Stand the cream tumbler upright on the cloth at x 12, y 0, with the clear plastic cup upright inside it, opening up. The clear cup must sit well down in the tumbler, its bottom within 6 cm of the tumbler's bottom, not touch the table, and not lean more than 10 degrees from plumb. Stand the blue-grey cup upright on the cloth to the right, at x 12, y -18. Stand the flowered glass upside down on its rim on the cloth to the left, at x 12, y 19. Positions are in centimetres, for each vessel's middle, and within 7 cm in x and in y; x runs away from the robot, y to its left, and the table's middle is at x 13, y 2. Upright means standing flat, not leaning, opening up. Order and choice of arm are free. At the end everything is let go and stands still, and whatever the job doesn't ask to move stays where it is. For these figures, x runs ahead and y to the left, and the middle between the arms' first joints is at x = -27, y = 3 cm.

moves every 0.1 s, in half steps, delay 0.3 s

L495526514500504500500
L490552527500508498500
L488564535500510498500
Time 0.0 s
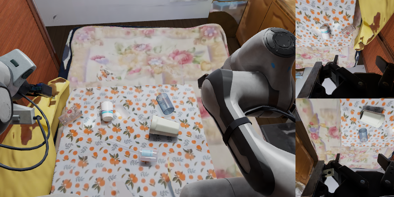C551 R557643374493589546400497491088e560600225 L406640360493587549400496494088e435600212

L485578543500520496500
L487584549500528494500
L489586553501534492500
L492588556503538492500
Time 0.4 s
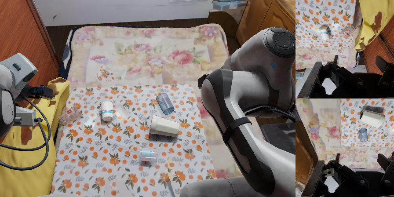C551 R557643374493589546400497491088e560600225 L405646362495587550400496496088e434598214

L492588558503538492500
L494586556503538492500
L494584556505538490500
L492584556507538490500
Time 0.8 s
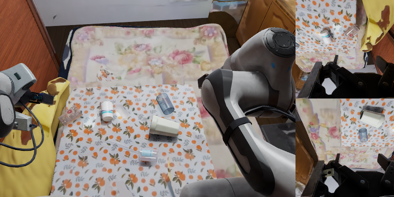C551 R557643374493589546400497491088e560600225 L402659369505586550401499511088e425591221

L490582557509536491500
L488580559508534493500
L486578561510534493500
L484576563510534495500
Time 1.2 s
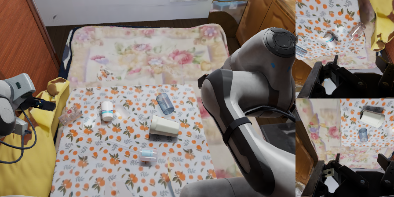C551 R557643374493589546400497491088e560600225 L401672375518585550405503530088e412586232

L482576563512534495500
L482578563512534495500
L484576563514532495500
L484576561516532495500
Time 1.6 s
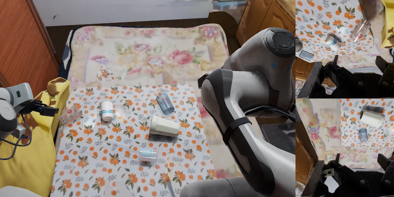C551 R557643374493589546400497491088e560600225 L399685381531581550412505546088e397584245

L486576561516532493500
L490568559519530491500
L499542550517522489500
L507532547517516487500
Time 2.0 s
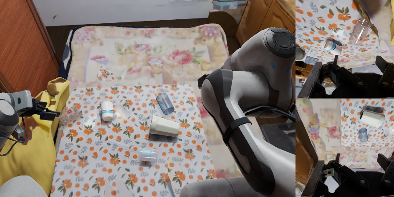C551 R557643374493589546400497491088e560600225 L396699388541578548421504561088e383588258

L509526541515512487500
L508526537515510489500
L508524537513508491500
L508520535512506493500
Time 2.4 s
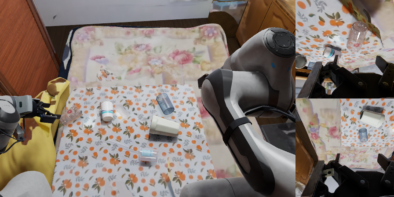C551 R557643374493589546400497491088e560600225 L394709393546576546428502569088e374594268

L508514533512506493500
L506512530510506495500
L506512530510506495500
L504512530510504495500
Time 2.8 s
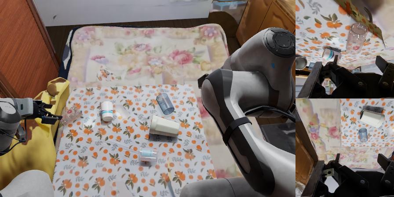C551 R557643374493589546400497491088e560600225 L394713395549574546430502571088e369598271

L506512530510504495500
L506508526510504495500
L506504524510504495500
L507500522510502495500
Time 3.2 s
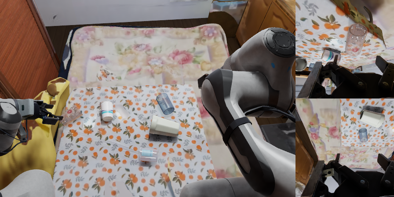C551 R557643374493589546400497491088e560600225 L394716396550573546431502572088e367601273

L505498520508502497500
L505496520508502497500
L505496520508502497500
L505496518508502497500
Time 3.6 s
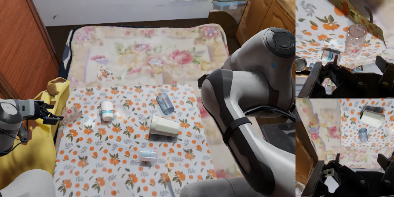C551 R557643374493589546400497491088e560600225 L394717397551572546431502573088e365603274

L505498512506502496500
L504500506
hold
hold
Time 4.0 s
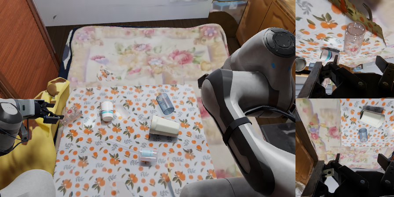C551 R557643374493589546400497491088e560600225 L394717399552571547432501573088e364604274

hold
hold
hold
hold
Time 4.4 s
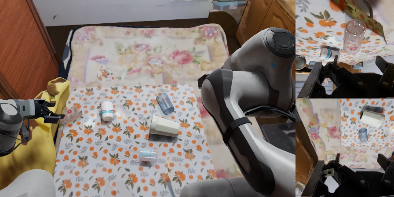C551 R557643374493589546400497491088e560600225 L395717400554569549432500574088e362607274

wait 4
L506528502
L514556507
L519574511
L525586516
L529586524
L524574528502500494500
L520564527505498492500
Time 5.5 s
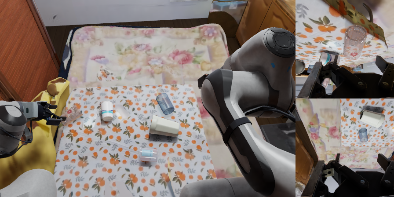C551 R557643374493589546400497491088e560600225 L396723400552571547432500574088e361608277

L517548523505498492500
L511538519505498492500
L509526515505498492500
L505518512504500494500
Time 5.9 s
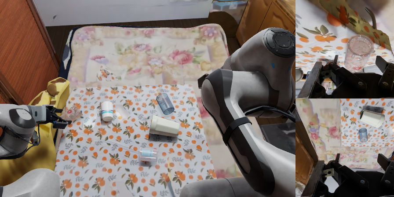C551 R557643374493589546400497491088e560600225 L399733401551573546433500574088e359613285

L505512510504500494460
L505510510504500494460
L505510508504498494460
L505508508502498494460
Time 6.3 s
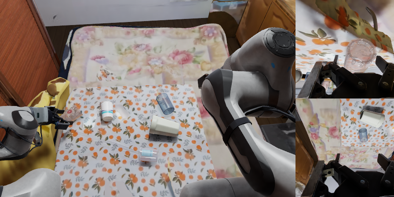C551 R557643374493589546400497491088e560600225 L399736402552572547433500574088e357616286

L505508508502498496460
L506508506502500496460
L504486502502500498460
L502466500
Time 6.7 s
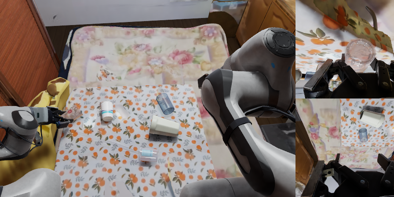C551 R557643374493589546400497491088e560600225 L400736403552571547433500574060e357617286

L500428498
L500390496
L501402488
L500434476492500501490
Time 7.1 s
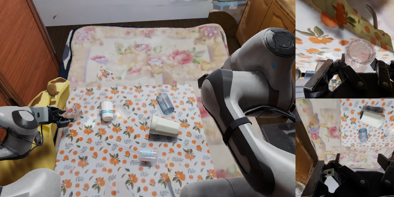C551 R557643374493589546400497491088e560600225 L400735404553570548433500574060e356618285

L502474464488500503490
L508494464488500503490
L512496469488498501490
L510496471488498501490
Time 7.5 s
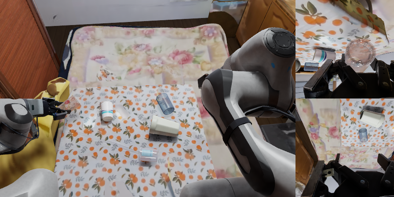C551 R557643374493589546400497491088e560600225 L399722408554567552433497574060e357615281

L506494474490498503490
L497492480494500504490
L493494488496500504490
L492496495
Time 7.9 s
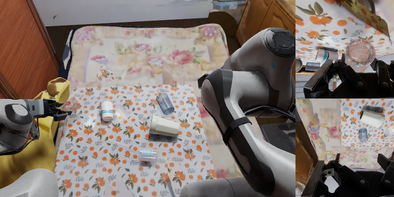C551 R557643374493589546400497491088e560600225 L401723406554568550433500574060e358613280

L494498502
L500500506
L502500506
L504500506
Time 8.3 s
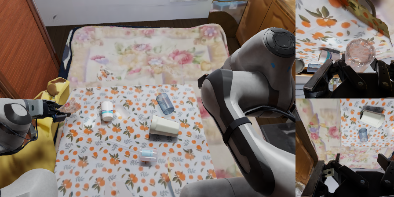C551 R557643374493589546400497491088e560600225 L400722403553570548433500574060e360610279

L504500506
L504500506
L504500506
L504500506
L504500506
L504500506
L518482495497502510490
L531464482493502520490
L540464470486502535490
L535474454477502549490
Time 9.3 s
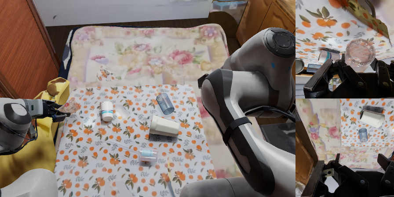C551 R557643374493589546400497491088e560600225 L400722403553571547433501574060e361608280

L526490440470502562490
L516502437466502568490
L510508439465500572490
L504510444465500572490
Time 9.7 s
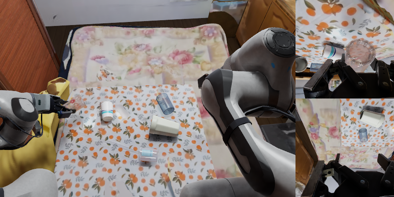C551 R557643374493589546400497491088e560600225 L409715403549575544436497576060e369600282

L501510446467502572490
L497510446467502570490
L495510448467502570490
L489516445466502568490
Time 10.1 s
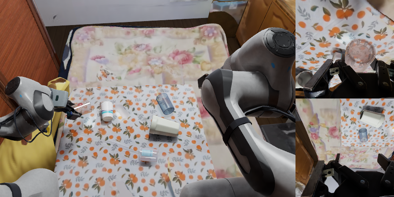C551 R557643374493589546400497491088e560600225 L417714396529590532440491580060e393583288

L485522445464502566490
L489518453466502562490
L492508465470502558490
L496504472470504558490
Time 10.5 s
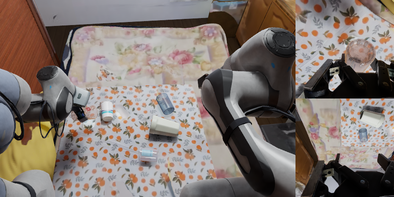C551 R557643374493589546400497491088e560600225 L423713389502598517448486584060e418575290

L496504476470504560490
L497506478470506562490
L497510482470506564490
L499510484472506564490
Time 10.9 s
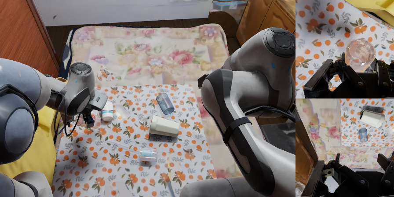C551 R557643374493589546400497491088e560600225 L429715381480598501453490588060e427575292

L501514486470504564490
L503514484470504562490
L507520484470502560490
L507524484470502556490
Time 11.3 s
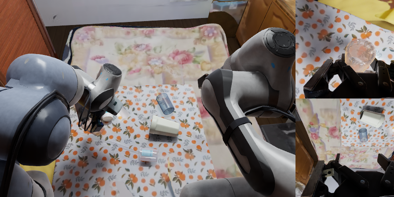C551 R557643374493589546400497491088e560600225 L434715376458590488461494592060e442578296

L498520494479502545490
L488524501486500533490
L478522507492500524490
L474520504495498518490
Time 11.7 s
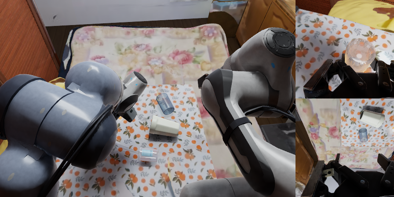C551 R557643374493589546400497491088e560600225 L440719371439575477464500593060e460585301

L472516504495498516490
L474514504495496514490
L472514506495496512490
L470514506497496512490
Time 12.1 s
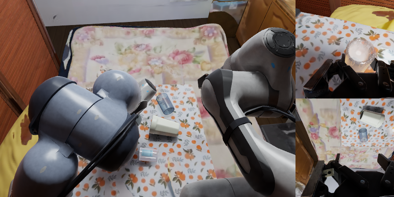C551 R557643374493589546400497491088e560600225 L441723370432569475466500594060e469592304

L467516508497498512490
L469514508497498510490
L469510508497498510490
L471506510499498510490
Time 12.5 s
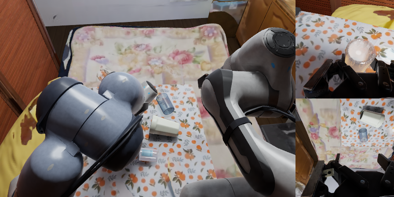C551 R557643374493589546400497491088e560600225 L442726370432568474465501594060e471594305

L469506510499498508490
L469506510499498508490
L469506510499498508490
L471506508499498508490
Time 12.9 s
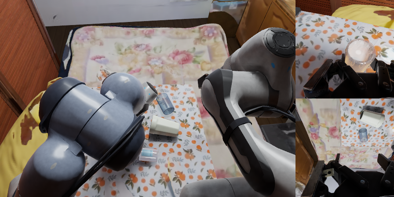C551 R557643374493589546400497491088e560600225 L442726370431568474465501594060e472595306

L476506506499500508490
L484506505500502506490
L490504501
L496504500
L496504500
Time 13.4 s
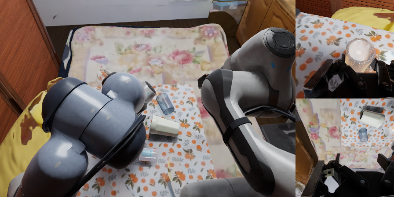C551 R557643374493589546400497491088e560600225 L439726371430566472463500593060e472596307

L498504500
L498504500
L498504500
L498504500
L498504500
L498504500
L498504500
L498504500
R528490500500500502500 L498504500500502502529
R556482500500500506500 L498504500500502502529
R562480500500500506500 L498504500500502500529
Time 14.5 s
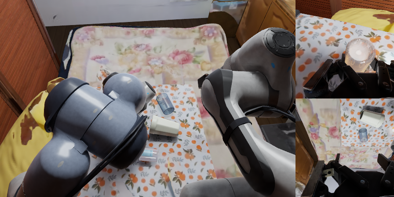C551 R557643374493589546400497491088e560600225 L438726371429565472463500593060e473596307

R580472499499500508500 L510484505500502500522
R590468498497498510500 L527460510500502498509
R594466498495498510500 L539442513
R598466500493498512500 L544416509
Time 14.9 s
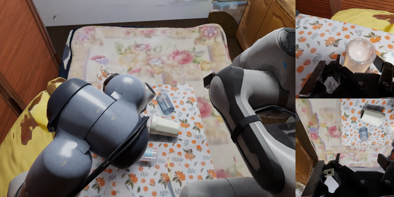C551 R562642374490588547401493492088e561600225 L437728371428564472464500593084e474597308

R596468502493498512500 L544396505
R594468502493498512500 L542380501
R572476503494498508500 L532394498
R572472503493498510500 L533400486501502492500
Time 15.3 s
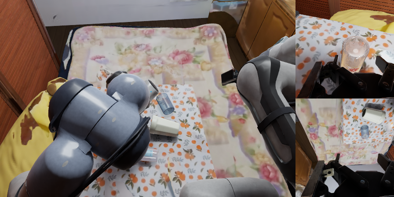C551 R574638373483587547401486491088e563600226 L441724374428564473464500593088e474597307

R576470503495498512500 L536406474501504488500
R578466503495496514500 L538408468501504486500
R586464505495496514500 L544426463501508478500
R586460505495494514500 L549446457502510468500
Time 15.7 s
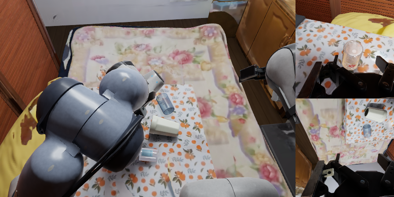C551 R586635373479586546402480493088e565597229 L446713375429564472464500593088e470593304

R582460507495494514500 L545466453500512464500
R554468509497494510500 L552482445501514456500
R527476510498496506500 L560492440501516448500
R505484508498496504500 L572496434502518440500
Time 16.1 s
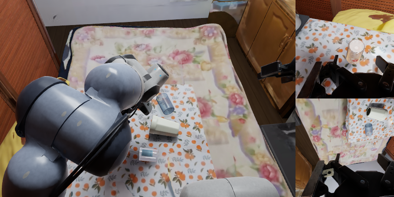C551 R599632372474586545403475493088e569594233 L453706373434570475467503594088e464587300

R494488506 L579498429502520436500
R492488503500496504500 L583498425504520434500
R492488503500496504500 L583498423504520434500
R496488502 L585498423506522436500
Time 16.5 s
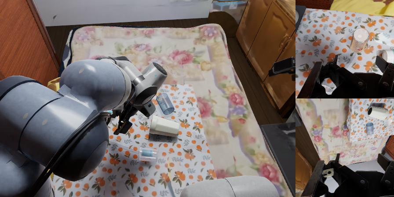C551 R605630373473585544404473493088e572592237 L461708370447583481477507597088e454581296

R498492502 L585500423506522436500
R500496502 L585500425508522438500
L579500427508522442500
L564494436505516452500
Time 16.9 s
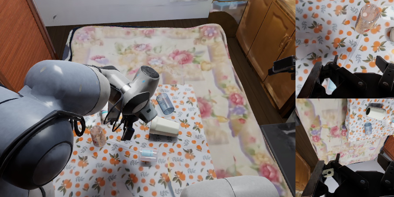C551 R604628373471585544405471492088e572591237 L472711365469595489490508599088e442577291

L556494441502512462500
L549494449502510468500
L547494455502508474500
L543494457502506476500
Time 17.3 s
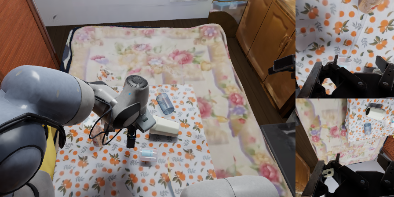C551 R604628374471585543405471492088e572591238 L481715360490599496502504600088e434575288

L537492460499506480500
L534490462499504480500
L532490466499504482500
L530490466499504482500
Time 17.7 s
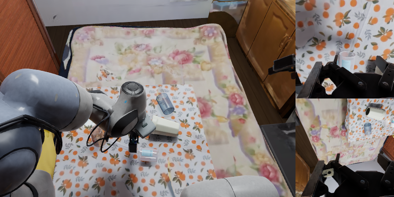C551 R604628374471585543405471492088e572591238 L485717357498600499506502600088e433575287

L528492468499504482500
L524490469499502484500
L520488471499502488500
L518486475499500490500
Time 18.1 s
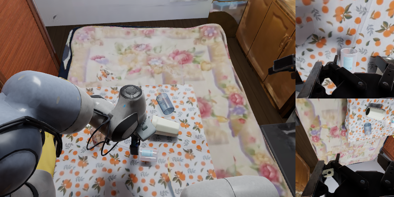C551 R604628374471585543405471492088e572591238 L488718356502600500508500600088e433575287

L518484475497500490500
L517482477497500490500
L517482477497500490500
L516482477499502490500
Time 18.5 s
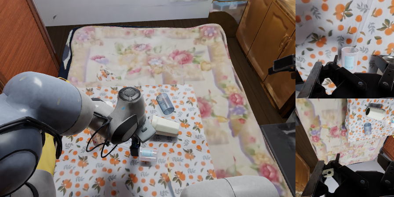C551 R604628374471585543405471492088e572591238 L488719355504600500509500600088e433575287

L511484481499502492500
L507486486499500492500
L503488492
L500494498
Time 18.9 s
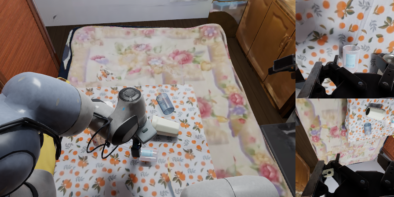C551 R604628374471585543405471492088e572591238 L490718354506600499509500600088e432574287

hold
L500502504
L500504504
L500504504
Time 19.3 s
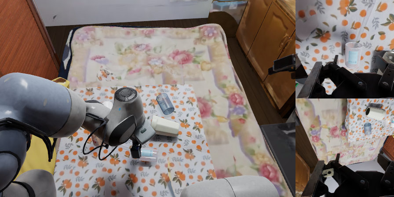C551 R604628374471585543405471492088e572591238 L491716352510600499509500600088e428574286

L500504504
L500504504
L500504504
L500504504
L500504504
L500530506
L502558506
L502572506502502504500
L497580508504504506500
L493570510503504508500
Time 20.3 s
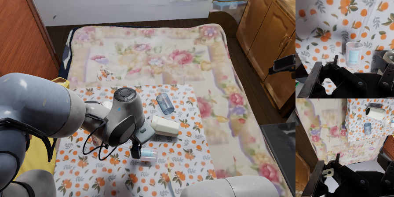C551 R604628374471585544405471492088e572591238 L491717351511599498509501600088e430574286

L495554514503502508500
L499538516504502506500
L505530516
L505528514
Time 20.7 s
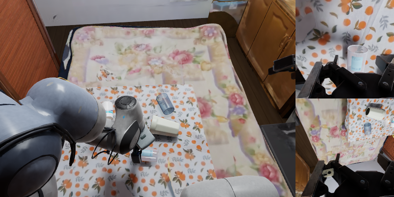C551 R604628374470585543405471492088e572591238 L491727350511599497510502600088e442576289

L503530512
L499524514
L497522516
L497520516
